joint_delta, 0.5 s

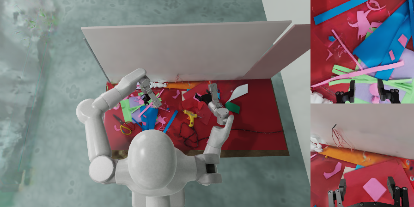R joints -6 12 24 -118 -14 55 52, 458 -316 198, 78 23 -58, 27 -96 -2, 71. L joints -84 15 100 -66 -14 -9 -78, 429 30 154, -21 -15 -97, -57 82 0, 39. Camera 35 -7 1337, 30 0 -95, -3 -100 -1

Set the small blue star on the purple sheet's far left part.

L466385592534545377555499
